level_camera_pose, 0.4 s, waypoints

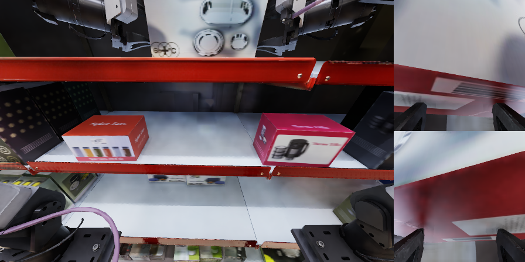R 157 -44 423, -84 20 50, -1 -94 35, 63. L -117 -49 413, 85 17 51, 0 95 -32, 58. Camera 691, 0 53 85, 100 -1 0
R539489356416520550499406535063 L471488353585517551500595468058

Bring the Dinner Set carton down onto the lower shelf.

R541484356409517537499408539020 L469484355590517540500592460020
